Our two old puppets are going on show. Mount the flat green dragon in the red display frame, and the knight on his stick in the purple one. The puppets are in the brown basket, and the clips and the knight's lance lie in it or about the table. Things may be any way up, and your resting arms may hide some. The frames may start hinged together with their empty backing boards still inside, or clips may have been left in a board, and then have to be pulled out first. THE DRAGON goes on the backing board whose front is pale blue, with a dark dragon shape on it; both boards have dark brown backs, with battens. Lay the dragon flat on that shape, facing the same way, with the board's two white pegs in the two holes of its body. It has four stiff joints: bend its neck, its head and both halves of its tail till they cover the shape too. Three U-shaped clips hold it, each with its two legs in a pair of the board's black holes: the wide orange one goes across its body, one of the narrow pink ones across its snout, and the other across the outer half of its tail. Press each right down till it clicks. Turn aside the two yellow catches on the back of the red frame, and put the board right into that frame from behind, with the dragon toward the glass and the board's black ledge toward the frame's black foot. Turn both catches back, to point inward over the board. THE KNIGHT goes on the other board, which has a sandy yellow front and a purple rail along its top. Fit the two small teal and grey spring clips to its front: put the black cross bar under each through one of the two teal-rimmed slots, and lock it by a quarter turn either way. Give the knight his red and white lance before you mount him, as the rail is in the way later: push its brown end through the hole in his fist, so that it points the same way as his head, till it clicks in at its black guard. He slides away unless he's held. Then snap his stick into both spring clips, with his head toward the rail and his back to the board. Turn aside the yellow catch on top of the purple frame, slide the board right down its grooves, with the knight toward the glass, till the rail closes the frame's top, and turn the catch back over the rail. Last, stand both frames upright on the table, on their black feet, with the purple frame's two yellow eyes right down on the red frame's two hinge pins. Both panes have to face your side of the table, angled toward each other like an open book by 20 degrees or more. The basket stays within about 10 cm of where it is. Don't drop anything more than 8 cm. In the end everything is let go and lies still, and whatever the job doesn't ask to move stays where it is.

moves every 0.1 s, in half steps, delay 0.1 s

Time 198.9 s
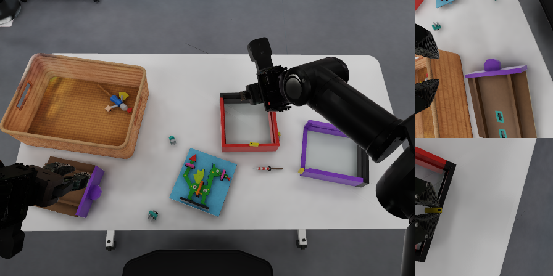C567 R533702373489587548596497528008e579611278 L424681301517587546406500534031e364586216

R491504491500534504493e491540487
R491502491500536504493
R487500491500536502493
R487502491498534502493
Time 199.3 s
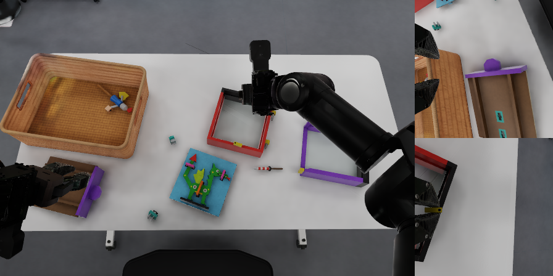C567 R534703371502586550600497501008e578618276 L424681301517587546406500534031e364586216

R487502491498534502493
R493502491500534502493
R493502491500530502493
R491504489498526502493
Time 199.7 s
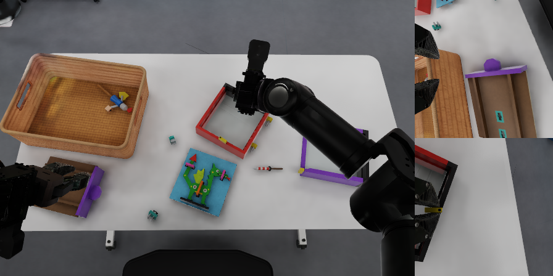C567 R534702370514586548597497476008e574622275 L424681301517587546406500534031e364586216

R489502493500514502493
R492502497
R496500498
hold
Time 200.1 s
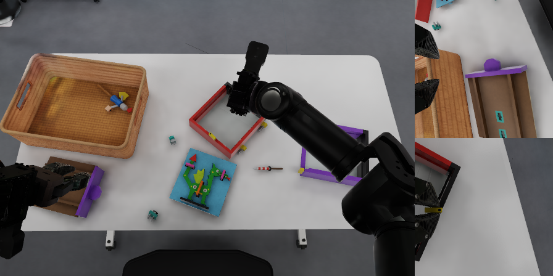C567 R532703369518587547595498468008e572624275 L424681301517587546406500534031e364586216

hold
hold
hold
R500504500500494500493
R500510500500488500493
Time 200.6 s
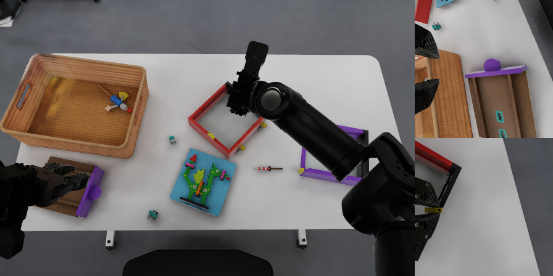C567 R532703369517587547595498468008e572624275 L424681301517587546406500534031e364586216

R502512500500488500493
R502508502500488500493
R502506500498480498493
R504504498498474498493
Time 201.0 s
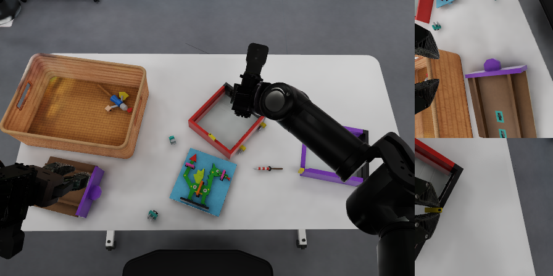C567 R532704369512587548597499477008e574623275 L424681301517587546406500534031e364586216

R506502499500470498493
R506504497500466498493
R506502497500464498493
R506502497498464498493
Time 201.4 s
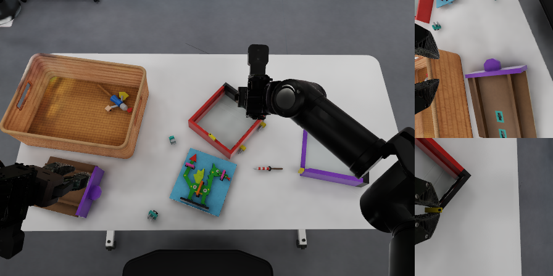C567 R532704370501587550600499500008e578620275 L424681301517587546406500534031e364586216

R506502499498464498493
R506502499500464498493
R508504499500466498493
R508504499498464498493
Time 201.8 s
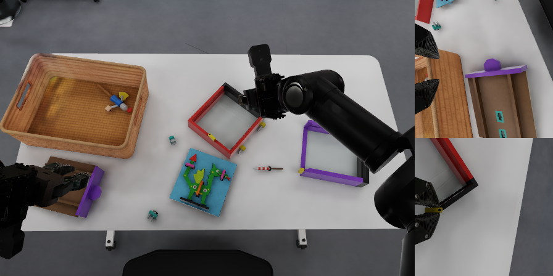C567 R532704370488586549596499526008e581615276 L424681301517587546406500534031e364586216

R508502499498464498493
R508502497498466498493e504488502
R508502499500466498493e504490502
R508504499500466498493
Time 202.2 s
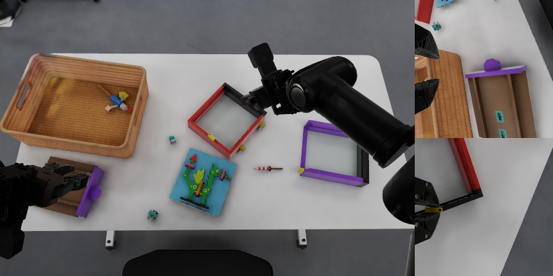C567 R532704370475587544586499551008e582611277 L424681301517587546406500534031e364586216

R510504499500466498493
R510504499498466498493
R510504501498466496493
R506504503500466496493
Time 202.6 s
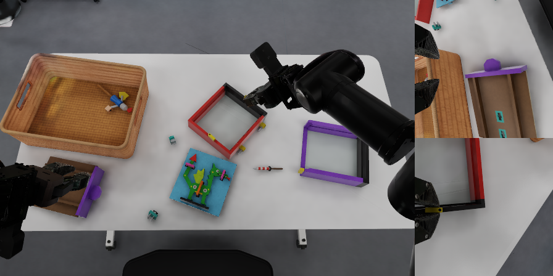C567 R533704370465586536570499571008e582608278 L424681301517587546406500534031e364586216

R506504501500470498493
R506506499500474498493
R504504498500486498493
R504504500
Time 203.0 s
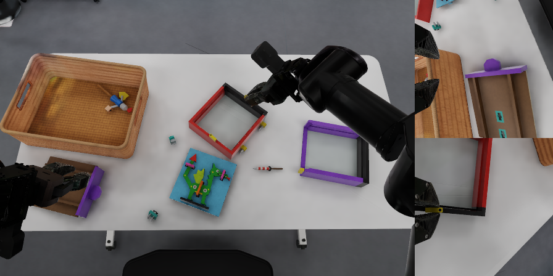C567 R533704370459586529555498584008e580608279 L424681301517587546406500534031e364586216

R504504500
R504504498
R504502498
R502502498
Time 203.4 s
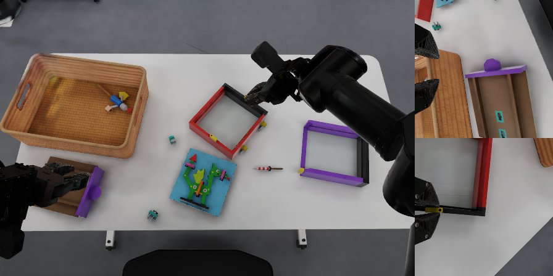C567 R533704370459586528554498584008e580608279 L424681301517587546406500534031e364587216

R502502498
R502502498
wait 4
L512504497496492498505
R498500500 L525508494490484497505
R498500500500500500519 L535510493488480495500
R500500500500500500519 L539510496487478493500
R511476491500500500516 L545514490483474490500
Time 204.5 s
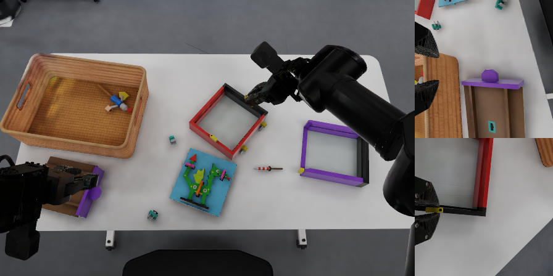C567 R533705370459587528554498584015e581607279 L429682300514590542403505523035e365590221

R518448484500500502507 L551516489483470490500
R525444468 L549516489483472492500
R519456450 L547514489483476492500
R511472449 L535510491488480495500
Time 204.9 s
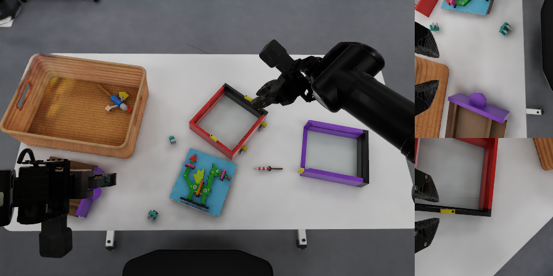C567 R538698364460587528554498584026e590602276 L439684298512593533401512501035e367596229

R509474447 L531510493488482495500
R510476439 L533512489486482495500
R517476433 L535512491488480495500
R506482458 L523508492492486495500
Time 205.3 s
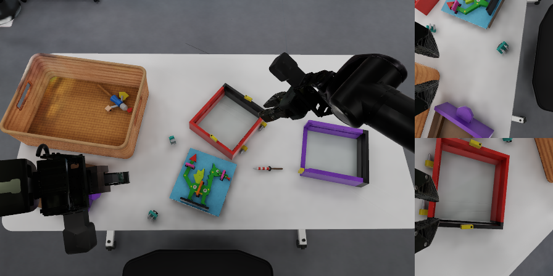C567 R542694352460587528554498584026e602599268 L445686297511596527402515485035e369601235

R506480458e534502465 L525508490490488495500
R510478445e543500454 L529508493488482495500
R519480434 L537510492488480495500
R507486454 L523508492492488497500
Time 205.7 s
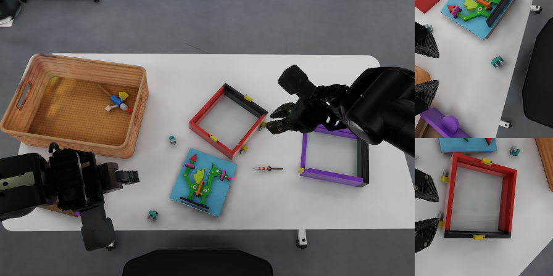C567 R545691342460587528554498584026e610598260 L451688296512597522405517473035e371605239

R506484456 L525508490490488495500
R512480443 L529510491488482495500
R521478434 L537510492486480495500e520540518
R508484459 L523508494492488497500e515530510
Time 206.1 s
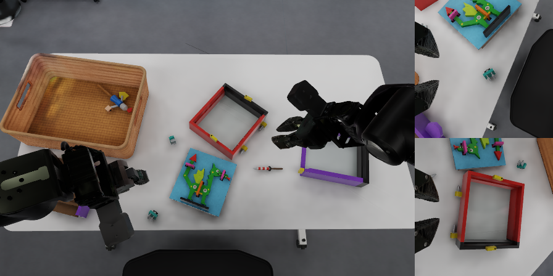C567 R549689330460587528554498584026e616596251 L457689294512598516410518461035e374609243

R506484456 L523508494492486495500
R514480443 L527508493488480495500
R521480434 L537508492487480493500
R508484457 L522506496492488495500
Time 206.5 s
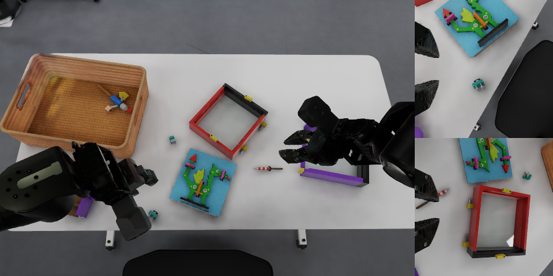C567 R552686320459587528554498584026e622593241 L463691293514598510416518449035e377615246

R508484457 L523508494492486497500
R514480443 L533510491486478495500
R518482442 L539510490487480493500
R513484451 L541512492484476494500
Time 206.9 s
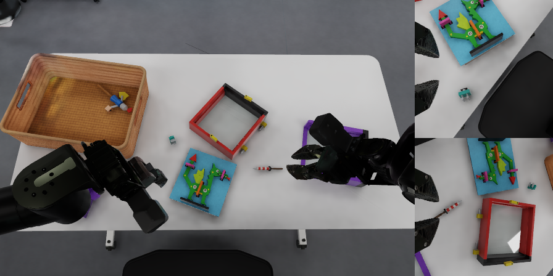C567 R555683309459587528554498584026e625591231 L469692292517598505424517437035e382620249

R511484455 L549514489481470492500
R505490474 L556514488481468490500
R499496492 L554516487481468492500
R498496502 L533510491488482495500e530534503
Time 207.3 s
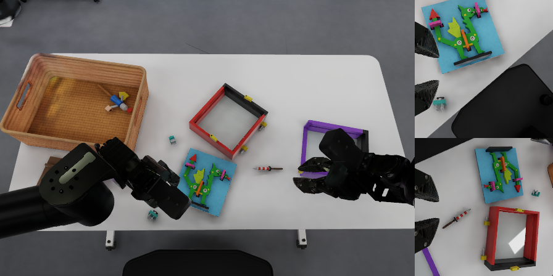C567 R557681302459587528554498584026e627589222 L479695290523597497440511421035e389628252

R498496502 L529508493490484495500e526530499
R498496502 L531510493488480495500
R498496502 L535508489486482495500
R498496502 L519506494492488497500
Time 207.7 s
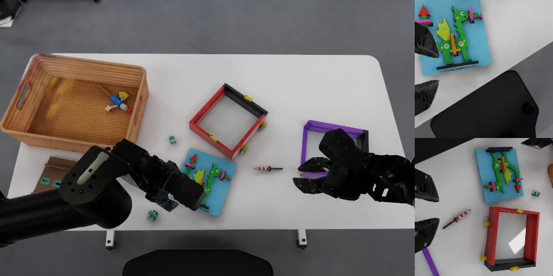C567 R557681302459587528554498584026e627589222 L486696288527596492452507413035e395634253

L514504497494490497500
L516506498494490497500
L518506498494490497500
L510504497496494498500
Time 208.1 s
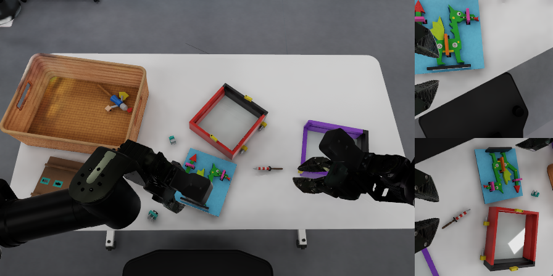C567 R557681302459587528554498584026e627589222 L489697288529595490458503409035e399637254

L510504497496494498500
L512504497494492497500
L514504497494492497500
L510504499496492498500
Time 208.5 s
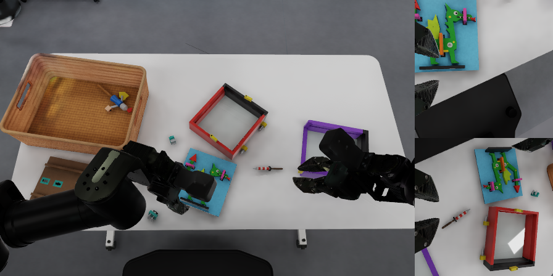C567 R557681302459587528554498584026e627589222 L492698287532594488463501407035e401638254

L506502499
hold
hold
hold
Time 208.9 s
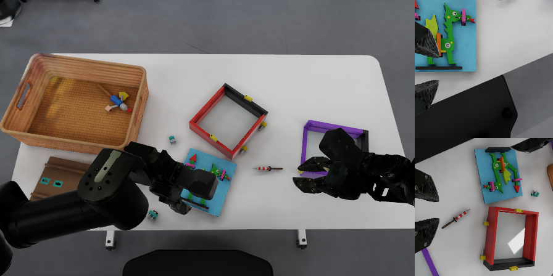C567 R557681302459587528554498584026e627589222 L493698287533594488465500406035e402639254

L508520499500500500486
L514534497500500500486
L513538493498500500489
L506522497498500500495
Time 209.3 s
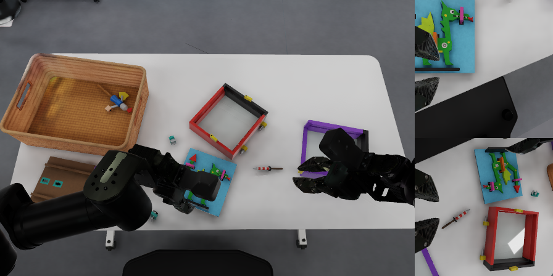C567 R557681302459587528554498584026e627589222 L495702287533594488466500406025e404641253

L506518497
L508518497
L507520495
L504516496
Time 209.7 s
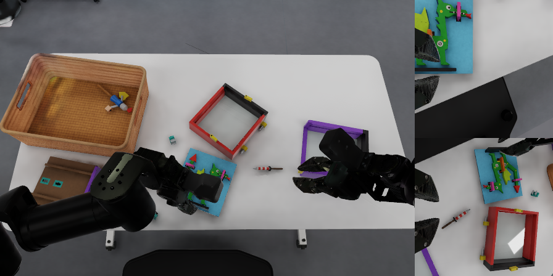C567 R557681302459587528554498584026e627589222 L496706286533594488466500406022e405642252

L504510498
L504510498
L504512498
L504516496
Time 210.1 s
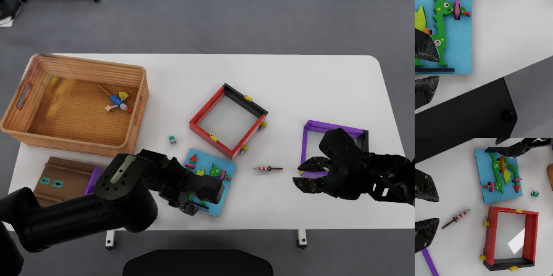C567 R557681302459587528554498584026e627589222 L497708286533594488466500406022e406643252

L504512496
L502506496500500500479
L500502498500500500479
L500500500500500500486
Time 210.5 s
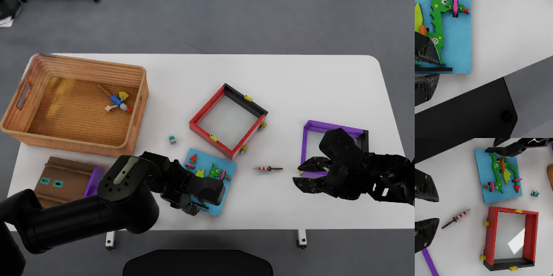C567 R557681302459587528554498584026e627589222 L497710286533594488466500406011e406644252

hold
L500500500500500500495
L500500500500500500495
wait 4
R490498499501494506511 L498470500
R480494498501488510511 L498442500502502498495
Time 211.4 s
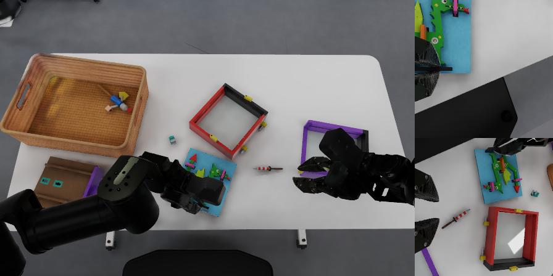C567 R556680302458586528553498585027e627589222 L497709285533594487466499406006e405643251

R479498494501484514508 L477440512513508489495
R471496493500478520500 L452456519520512482495
R471498489500476522500 L434478517522512480495
R469498491502476522500 L438486516526514479495
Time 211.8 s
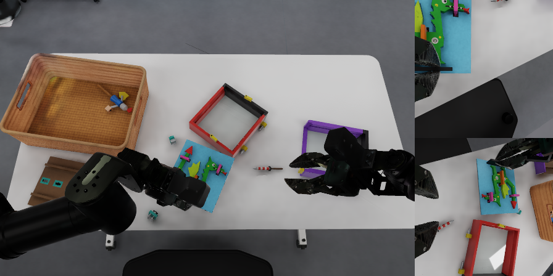C567 R550677301443579522540503592035e627590222 L491700288541591494460511409006e395638247

R467498491500476522500 L443492510526514479495
R465498490500474522500 L451492509524516478495
R465498492502474522500 L463494506524516478495
R465500492500476522500 L467496509524514478495
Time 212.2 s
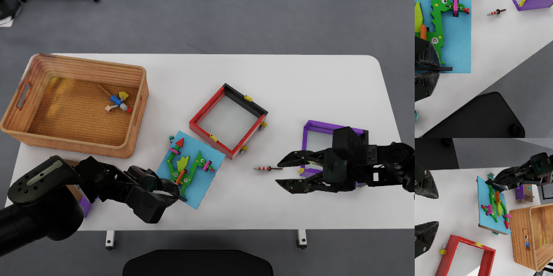C567 R542674300427567511521507598035e627592225 L482697290555583505454536419006e379628234

R465500492500476522500 L476496504522514478495
R463498492500474522500 L477496506524514478495
R465498490500474522500 L486494503524514478495
R463496492502474524500 L488496501524514478495
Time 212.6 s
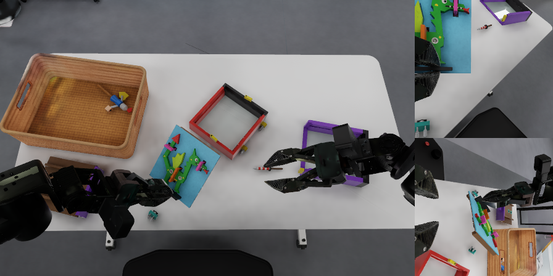C567 R534672298416553497501507600035e624596233 L478696291570570512454558432006e373620228

R465498492500474524500 L498496500524516478495
R463500492500474522500 L502496498524516478495
R462498494500476522500 L512494497524514478495
R461496492500476522500e461554544 L517494496524514478495
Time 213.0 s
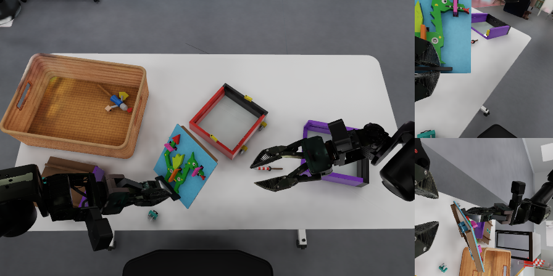C567 R526669297410538480480504598035e619603244 L478694291582555516458576451006e373620227

R466498495502478520500e462554538 L525492492525516476495
R468498497502480520500 L529494493523516476495e524542502
R476500498501484514500 L539492492523516476495e530546503
R478500498499488512500 L547490493525514476495
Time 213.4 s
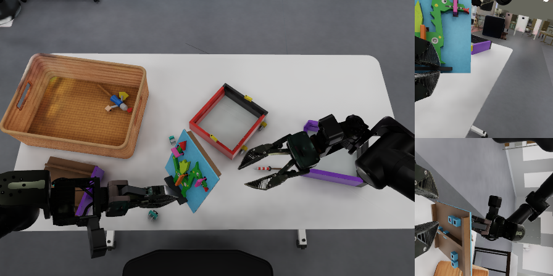C567 R519667295409525466464499593035e612612252 L484693289591538513467590470006e377627228

R488500499499494506500 L549492489522512480495
R494506499 L547492489516510483495
R500504500 L539492490511508487495
R498504498 L531492493509506489495
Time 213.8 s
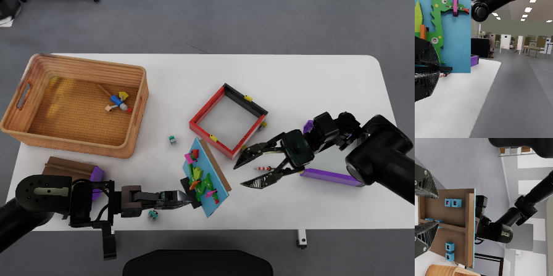C567 R517667295410521462461497592035e608615254 L493692286597524510477596486006e383634230

R498502498 L524492496509506491495
R498504498 L521494496507504493495
R498502498 L518494498505504494495
L516496498505502494495
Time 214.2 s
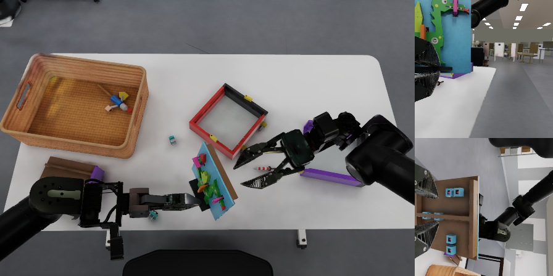C567 R517667295410521462461497592035e608615254 L498691285598518507482598492006e385637231

L514494497505502494495
L514496497505502494495
L514496497505504494495
L508496501
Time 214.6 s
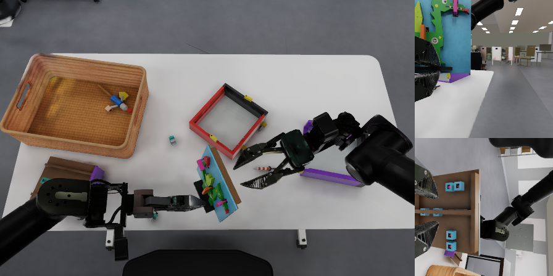C567 R517667295410521462461497592035e608615254 L501691284599515506485599496006e387639231

L502496502
L500496502
L502496502
hold
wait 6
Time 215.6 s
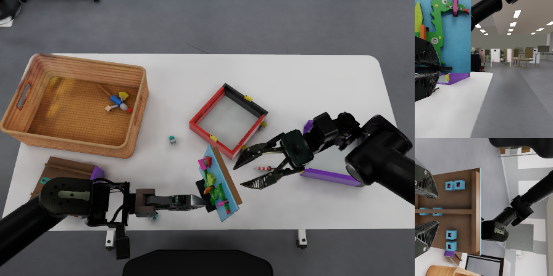C567 R517667295410521462460497592035e608615254 L502690284599514505486599497006e388640232

R484502494500500500493
R473504491498500500493
R471502489498498502494
R477502490
R483504492
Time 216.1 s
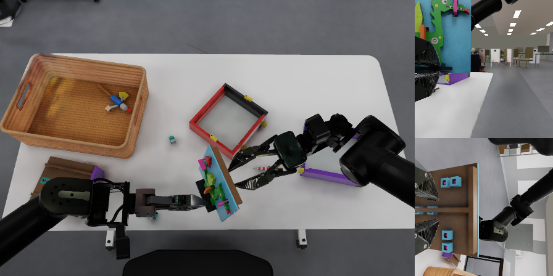C567 R513668294410521462460498592030e608615255 L502690284599514505486599497006e388640232

R485504492
R485504492
R485504492
R485504492
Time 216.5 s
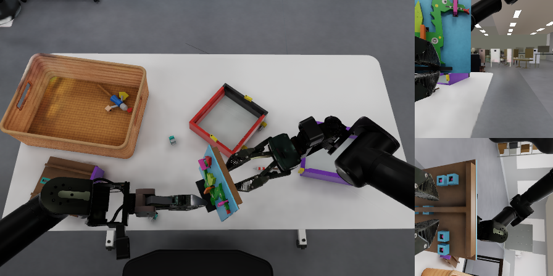C567 R510668293410521462460498592029e607616255 L502690284599514505486599497006e388640232

R489504493
R494502495498500500472
R498502498498500500472
R500500500500500500480
